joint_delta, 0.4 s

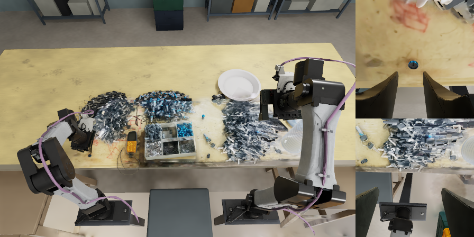R joints -12 86 110 -88 -6 -11, 276 -353 315, 46 2 -89, 1 -100 -1, 87. L joints 25 98 60 -42 3 32, 268 446 43, 18 3 -98, -13 -99 -6, 35. Camera -86 -16 895, 53 1 -85, -1 -100 -2

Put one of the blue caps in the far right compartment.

L506566505500498508501
